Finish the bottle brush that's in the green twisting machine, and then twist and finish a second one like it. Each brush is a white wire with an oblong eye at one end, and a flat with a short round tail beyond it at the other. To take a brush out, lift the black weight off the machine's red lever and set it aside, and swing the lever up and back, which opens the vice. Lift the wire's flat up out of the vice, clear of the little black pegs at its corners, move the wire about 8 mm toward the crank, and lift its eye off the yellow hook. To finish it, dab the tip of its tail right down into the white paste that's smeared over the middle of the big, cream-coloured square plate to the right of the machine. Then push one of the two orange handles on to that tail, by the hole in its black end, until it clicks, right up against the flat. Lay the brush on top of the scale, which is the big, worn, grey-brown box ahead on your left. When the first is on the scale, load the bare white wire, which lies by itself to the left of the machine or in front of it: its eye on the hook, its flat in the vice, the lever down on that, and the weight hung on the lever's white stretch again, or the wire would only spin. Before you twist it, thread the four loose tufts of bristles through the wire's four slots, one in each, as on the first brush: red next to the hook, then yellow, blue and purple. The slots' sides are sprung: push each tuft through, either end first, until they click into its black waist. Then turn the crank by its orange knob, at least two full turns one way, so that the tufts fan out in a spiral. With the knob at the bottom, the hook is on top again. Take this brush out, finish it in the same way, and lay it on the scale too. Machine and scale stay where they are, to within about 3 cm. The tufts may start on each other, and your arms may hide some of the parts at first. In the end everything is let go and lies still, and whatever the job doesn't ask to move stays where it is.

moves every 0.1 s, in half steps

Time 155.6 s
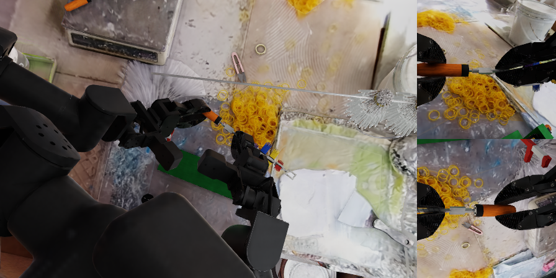C581 R519762296491574567550446567006e534712169 L499761310571565529458571444020e391667310

L519498483
L516498485
L513498488
R496498501 L511498488
R494498503 L509498489
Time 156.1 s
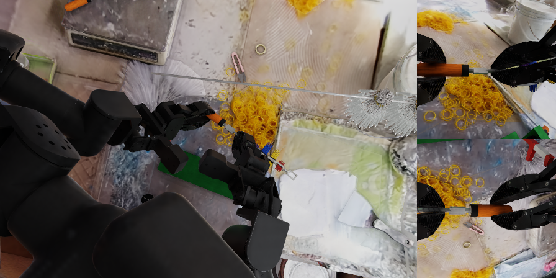C581 R520762295492574566551446567006e534712169 L501761309570565530458571444020e393670310

R493496501 L508496488
R493496501 L508496488
R493496501 L508496488
R493496501 L508496488
R493496501 L508496488
R493496501 L508496488
R493496501 L508496488
R493496501 L509496486
R493496501 L511496485
R493496501 L515496481
R491496502 L518496478
R489496502 L518496478
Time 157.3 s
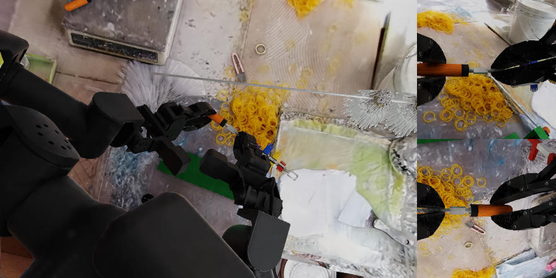C581 R521763295493575566551446567006e534712169 L502761309570565531458572444020e394672310

R487494504 L517494477
R487494504 L515494478
R484494503 L515494478
R484492503 L514494479
R490494504 L508494488
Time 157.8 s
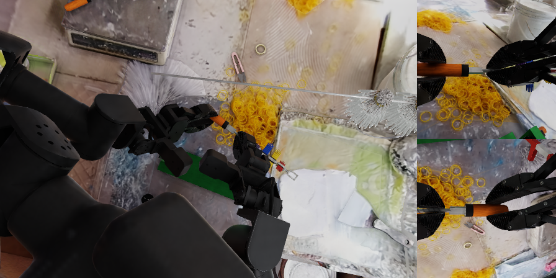C581 R520762295492574566550446567006e534712169 L503761308570565530458571444020e394673310

R490494504 L508494488
R489494502 L508494488
R489496502 L508496488
R489496502 L508496488
R489496502501500501525 L508496488
R489496502501500501525 L506496486
R492496500501498501520 L506496489
R496500498500498500508 L505496493
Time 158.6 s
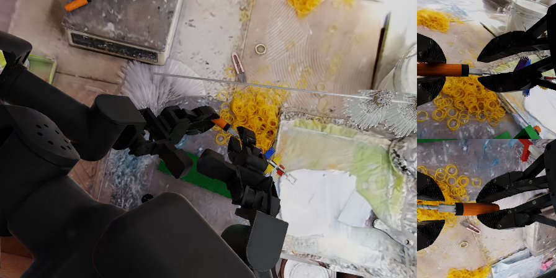C581 R518761296491573567550445567028e533712169 L504761306571564528458571443020e394673310

R504504496
R504506496
R503504497
R503504497
hold
